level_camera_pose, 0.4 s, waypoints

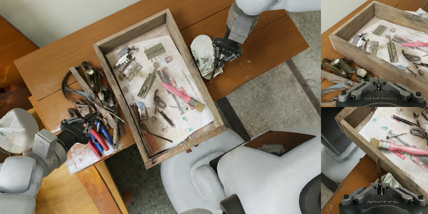R 188 790 271, -14 94 -31, -92 0 40, 8. L -201 759 109, 37 71 60, 85 0 -53, 4. Camera 906, 0 99 17, 100 0 0
R547698318486594469408500540008 L450690277537571560585500447004

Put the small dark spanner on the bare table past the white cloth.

R579704337485594469409500542000 L450690277537571560585500448004
